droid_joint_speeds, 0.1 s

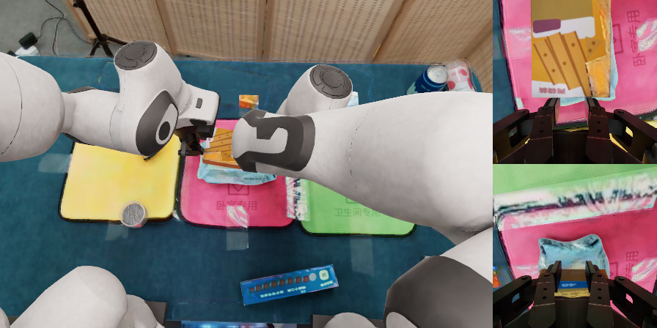R joints 24 7 1 -149 28 158 49, 413 -53 94, 1 20 -98, -100 9 0, 30. L joints 54 14 -64 -149 3 156 38, 427 121 96, -2 -20 -98, -100 9 0, 30. Camera 100 -9 869, 34 2 -94, 8 -100 1

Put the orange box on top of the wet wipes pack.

[0.00, 0.04, 0.03, -0.03, 0.08, 0.07, -0.06, 0.65, -0.07, 0.03, 0.08, -0.06, 0.05, 0.09, -0.03, 0.65]
